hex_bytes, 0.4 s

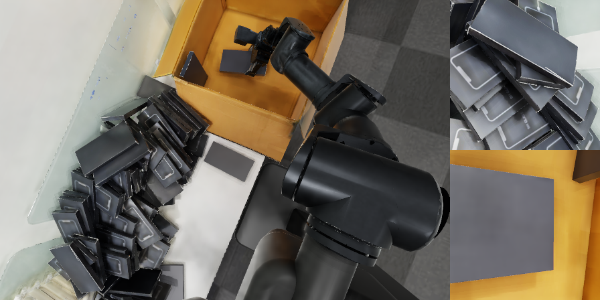R -52 817 449, -52 85 10, 18 0 98, 95. L -433 568 -390, -62 59 51, 64 1 77, 107. Camera 851, -18 98 11, 98 18 0

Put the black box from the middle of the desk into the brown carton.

7987FB89D80E807803000800800800800800800000
